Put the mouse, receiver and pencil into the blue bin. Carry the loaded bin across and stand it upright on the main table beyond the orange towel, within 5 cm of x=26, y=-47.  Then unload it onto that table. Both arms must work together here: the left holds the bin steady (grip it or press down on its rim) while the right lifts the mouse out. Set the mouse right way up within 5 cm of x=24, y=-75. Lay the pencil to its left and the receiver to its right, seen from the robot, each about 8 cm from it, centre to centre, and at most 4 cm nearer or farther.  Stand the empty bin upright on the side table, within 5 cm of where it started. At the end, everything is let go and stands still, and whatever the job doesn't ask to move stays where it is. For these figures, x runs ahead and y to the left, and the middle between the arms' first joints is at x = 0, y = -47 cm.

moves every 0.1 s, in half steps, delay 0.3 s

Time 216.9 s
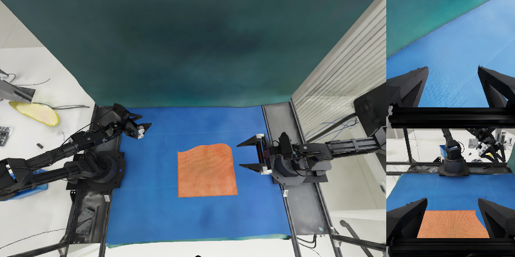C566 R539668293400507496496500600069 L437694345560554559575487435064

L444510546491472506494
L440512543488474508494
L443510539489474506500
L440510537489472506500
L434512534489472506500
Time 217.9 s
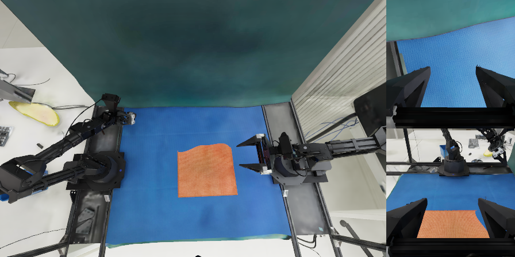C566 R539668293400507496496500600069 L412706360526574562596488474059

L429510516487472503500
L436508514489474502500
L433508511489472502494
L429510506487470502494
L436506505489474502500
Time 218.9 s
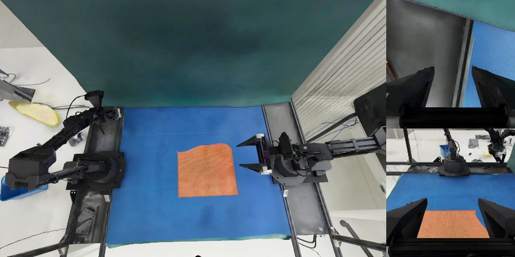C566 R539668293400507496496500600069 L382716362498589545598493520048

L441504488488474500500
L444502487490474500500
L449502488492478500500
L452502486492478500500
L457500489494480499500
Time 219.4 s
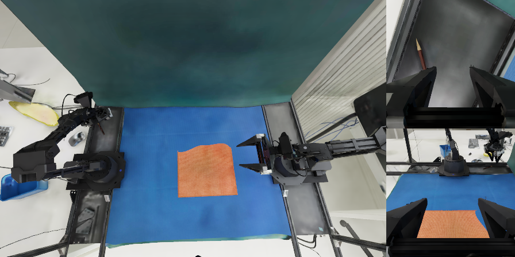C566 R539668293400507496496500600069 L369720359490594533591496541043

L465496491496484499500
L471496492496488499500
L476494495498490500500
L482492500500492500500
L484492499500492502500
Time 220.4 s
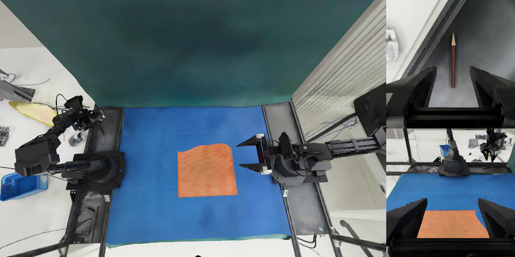C566 R539668293400507496496500600069 L358724353486597520581500558043

L493490505
L493490507
L493490507
L494490507
L494488507
L495488505
L494488507
L495488505
L495488505
L494488507
L494488507
L495488505
L494488507
L495488505
L494488507
L495488505
L494488507
L495488505
L495488505
L494488507
L494488507
L494488507
L494488507
L497494505504502503478
L502500502502502502478
L504502501502502502488
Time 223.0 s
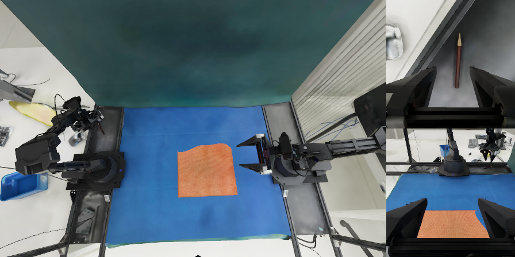C566 R539668293400507496496500600069 L357724352486597518580500560043

L508506500
L511514494500504500500
L512516492
L512516492
L514518493498504500500
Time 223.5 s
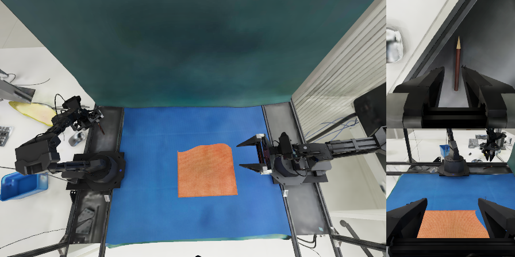C566 R539668293400507496496500600069 L356724353485597520580500560022

L514516493
L512518492498504500500
L512520490
L510518490
L510518492
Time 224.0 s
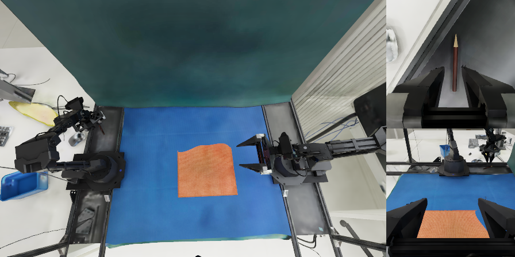C566 R539668293400507496496500600069 L358726353486597520581500559022

L508520491498504500500
L508518491
L506518493
L506520493
L506520491
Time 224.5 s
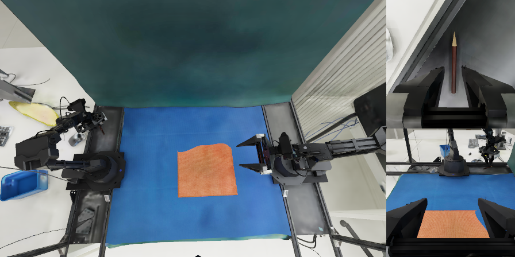C566 R539668293400507496496500600069 L359729353486597521581499558022

L506518491
L506520493
L506518493
L506516491
L506514491
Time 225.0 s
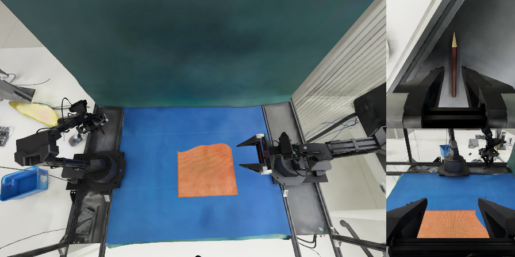C566 R539668293400507496496500600069 L359732353486597521582500558022

L506514491
L506514491
L506512491
L506510491
L506512491
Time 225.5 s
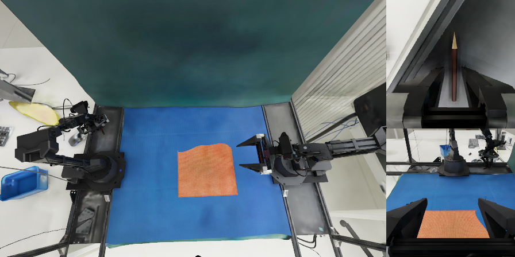C566 R539668293400507496496500600069 L359735353486597521582500558022

L506512493
L506510493
L500500500500500500500
hold
L500498498
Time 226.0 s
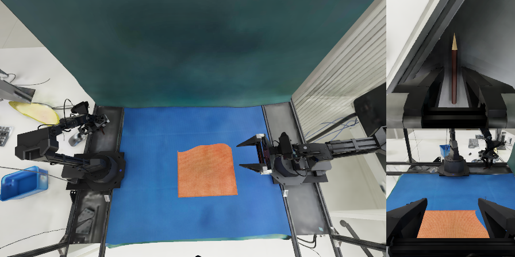C566 R539668293400507496496500600069 L359736353486597521582500558022

hold
L500502500
L500504500
L500504500500500500479
L500504498500500500479
L503504496500500500491
L503500495
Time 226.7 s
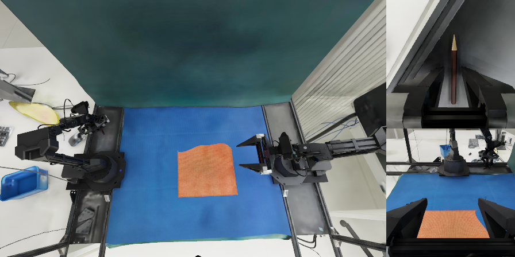C566 R539668293400507496496500600069 L359736353486597521582499558016

L503500495
L503500495
L504470493498494500496
L502438490500486500496
L488416489502474500496
L476410489502464500496
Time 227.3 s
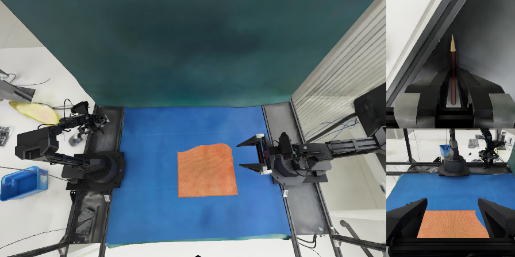C566 R539668293400507496496500600069 L358735353486597521581500558005

L462428486502458500496
L448446483502454502496
L442458482500454502496
L442460482500454502496
L443462480502454502496
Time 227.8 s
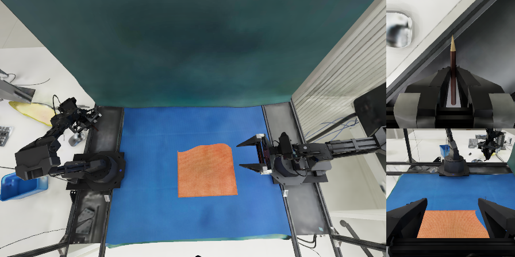C566 R539668293400507496496500600069 L354721350482597516565500576005

L443464480502454502496
L443466478502454502496
L442468474502454502496
L442472472500454502496
L443472470500454502496
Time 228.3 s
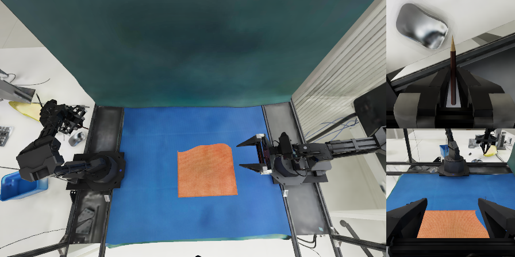C566 R539668293400507496496500600069 L342713346477597508533500594005

L445476468500454502496
L446476465500454502496
L446480463498454502496
L445480460498454502496
L445482458498454502496
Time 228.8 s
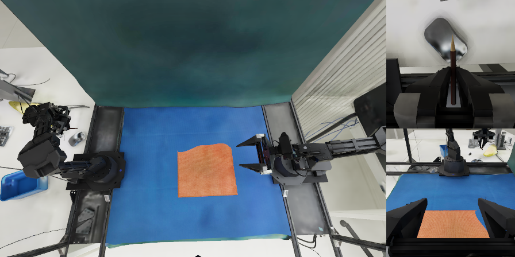C566 R539668293400507496496500600069 L332709341475597500501500600005

L448482457499454504496
L446484452499454504496
L449484451498454502496
L448488447498454502496
L450488445498454502496
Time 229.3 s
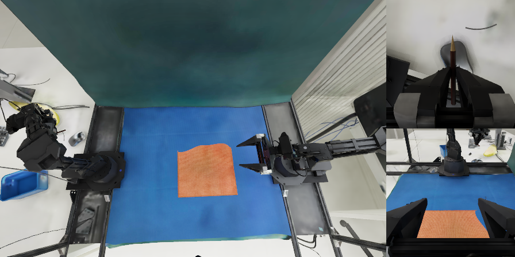C566 R539668293400507496496500600069 L319705332477597490462501593005

L448490443497454504496
L451492441498454502496
L452494437498454502496
L452494435498454502496
L452496435498454502496
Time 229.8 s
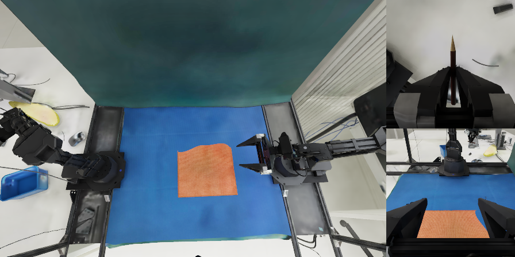C566 R539668293400507496496500600069 L309704321481596481432501573005

L452494435498454502496
L452494433498454502496
L454494434497452504496
L454494434497452504496
L454492436498454502496
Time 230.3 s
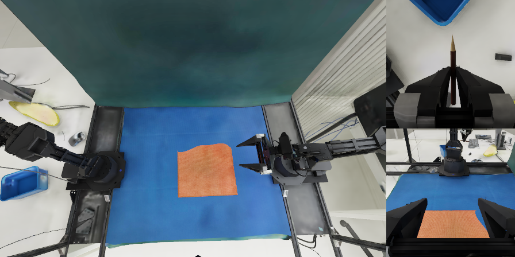C566 R539668293400507496496500600069 L298704308489596475411502545005

L454494434498454502496
L454492434498454502496
L454492436498454502496
L461492441498456500496
L474492458498470500496
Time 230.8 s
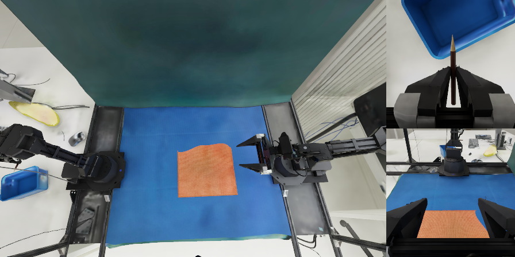C566 R539668293400507496496500600069 L288705294499596472401502510005

L479492465498476502496
L478488469498478502496
L479490471500478502496
L485488473500482502496
L488488477500484502496
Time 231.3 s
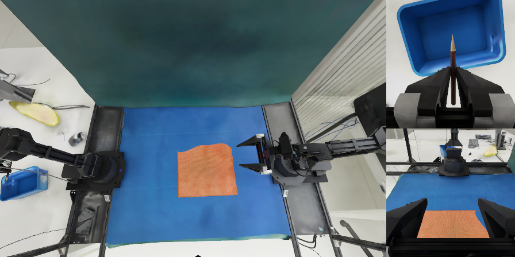C566 R539668293400507496496500600069 L280705284507596471401502484005

L491486482498486502496
L491486484498488502496
L491488482498488502496
L492486480498488502496
L493488482500490502496
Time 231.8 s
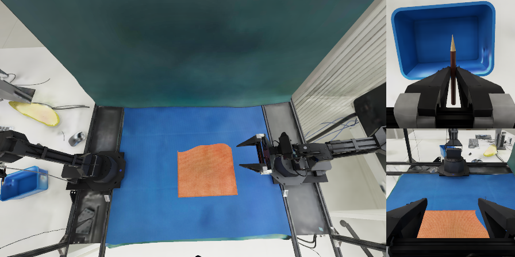C566 R539668293400507496496500600069 L277705280511595472404503472005

L498486489500494502496
L501486494
L503486496
L501486496
L501488496
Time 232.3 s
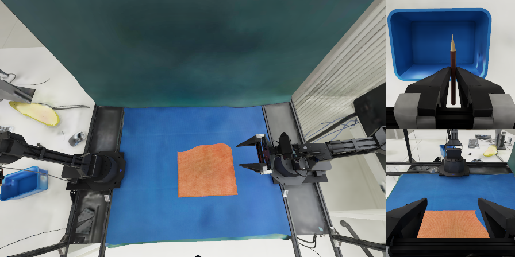C566 R539668293400507496496500600069 L275706278513595473406503467005

L501486496
L501486496
L501486496
L503486496
L503486496
L501486496
L503486496
L503486496
L503486496
L503486496
L501486496
L503486496
L501486496
L501486496
L503486496
L501486496
L501486496
L501486496
L503486496
L503488496
L500498490495498513496
L497510483493498523496
L499520475491500533496
L500522469488502540496
L501532465487502542496
L499542467487502542496
L501554476491502533496
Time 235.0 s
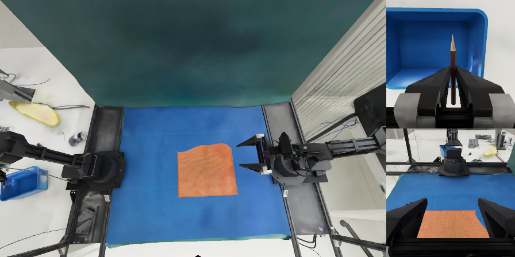C566 R539668293400507496496500600069 L274712276501595470406490466005

L502560482493504523496
L504540489495504513496
L506544491497502505496
L507550493
L509552494
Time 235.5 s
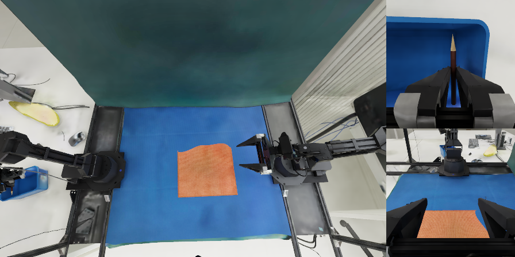C566 R539668293400507496496500600069 L273724271477591464412465467005

L507544493
L507528495
L507518495
L507512495
L509512496
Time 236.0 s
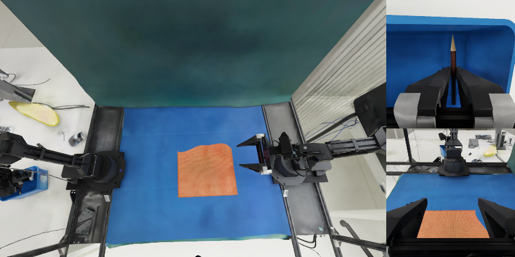C566 R539668293400507496496500600069 L273734271476590464413463468005

L509506496
L509500496
L509498496498500498514
L509496496498500498510
L509498494498500498506
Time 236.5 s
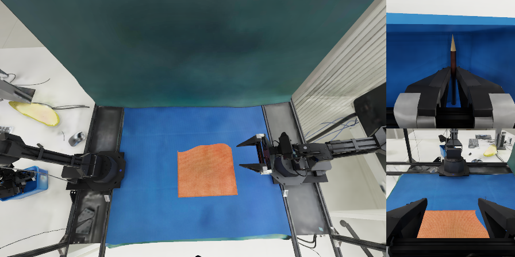C566 R539668293400507496496500600069 L273738271475590464413463468005

L507494495
L509496496
L507494495
L507466495
L507438495
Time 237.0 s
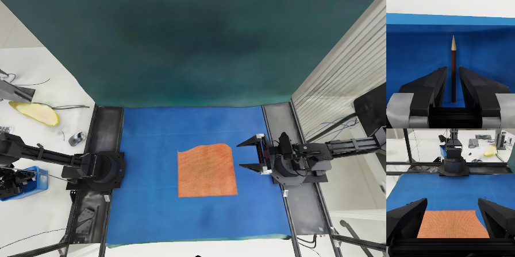C566 R539668293400507496496500600069 L273739271476590464413464468014

L503394495
L497362495
L496356518500492502500
L498362540500484498500
L499402567502480492507
L499438587504478491507
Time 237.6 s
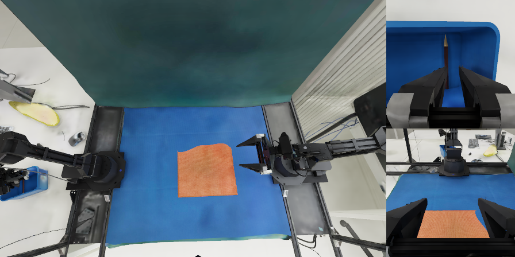C566 R539668293400507496496500600069 L274724270479591463412466467014

L501464588504478491500
L503482586505476487500
L501488586507476487500
L503490584507474487500
L503490586506476489507
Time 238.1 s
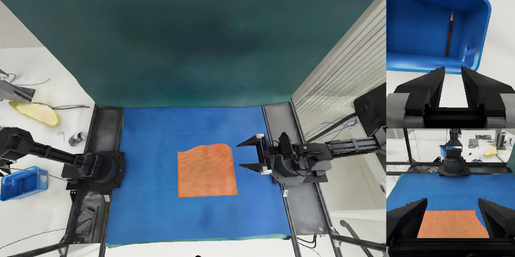C566 R539668293400507496496500600069 L273710285492593463417474452020

L503488586506476489507
L503488586508476489500
L503488586508476489500
L503488588510476490500
L503486586510476490500
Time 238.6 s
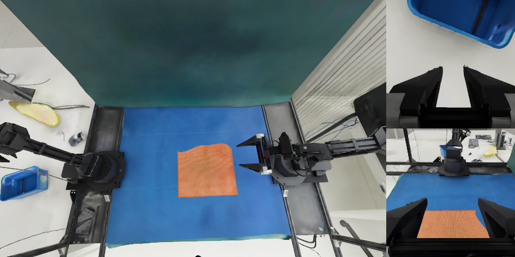C566 R539668293400507496496500600069 L273711303509594468426484434027

L505496587510476490507
L506504583510478492507
L504506570509482494500
L504512552507488495500
L503516533505492497500
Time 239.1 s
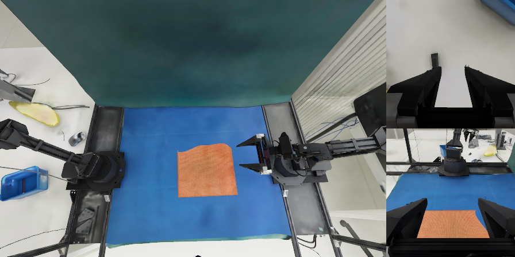C566 R539668293400507496496500600069 L273713321523595477440495420031

L502516523502494498500
L502512519
L503502515
L503498513
L504500509
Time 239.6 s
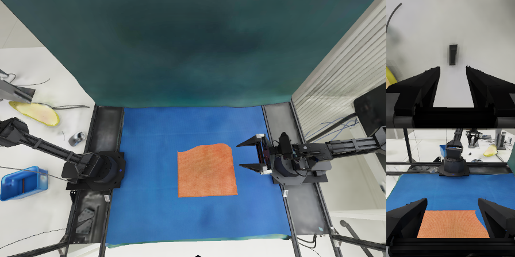C566 R539668293400507496496500600069 L273719329529594483448500415033

L505502507
L507502506
L507502506502500500500
L509502506
L509496506
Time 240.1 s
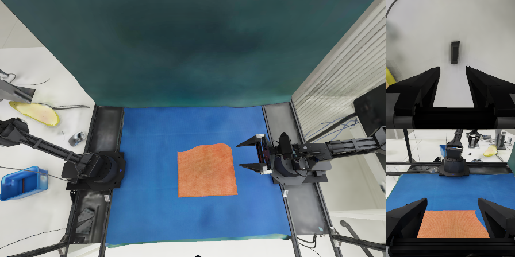C566 R539668293400507496496500600069 L272722330528595483448500415033

L510492502
L508488502
L508488502
L507486504
L508486502
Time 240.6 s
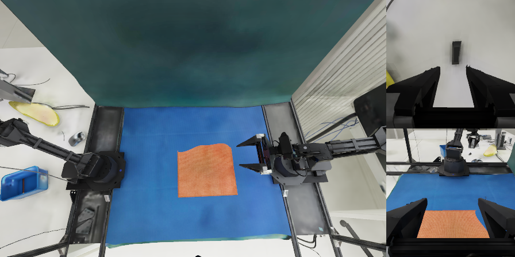C566 R539668293400507496496500600069 L272725331528595484448501415033

L507486504
L508486502
L508486502
L508486502
L508486502
L507486504
L505486503
L505486503
L505486503
L505486503
L505486503
L504484503
L504486503
L500486502
L500488500
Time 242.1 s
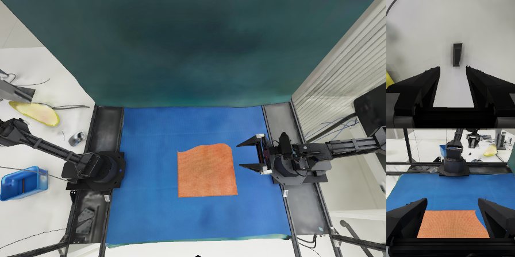C566 R539668293400507496496500600069 L273725331529594484448501415033

L500488502
L498488502
L498488502
L498488500
L496492497
L499498496
L497498495
L498500491501502504500
L498504491502504502500
L498502489
L496502489
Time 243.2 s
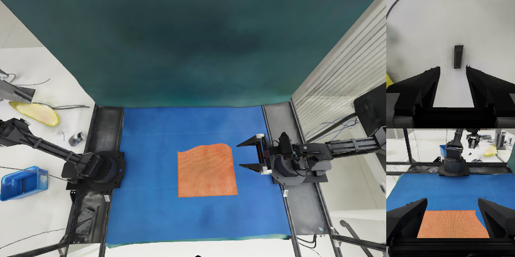C566 R539668293400507496496500600069 L274726331529594484448501415033

L495504485500504502500
L495504485
L495506485
L495508485
L495508485502502502500
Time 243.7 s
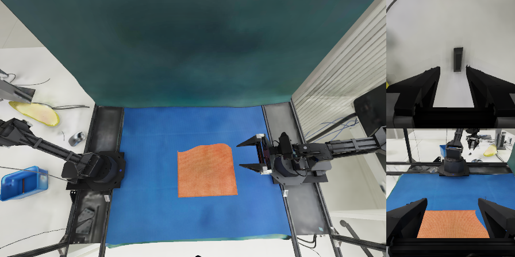C566 R539668293400507496496500600069 L275729330528594483446501416033

L495510485
L495510485
L497510487
L494512489
L496514489500502500500
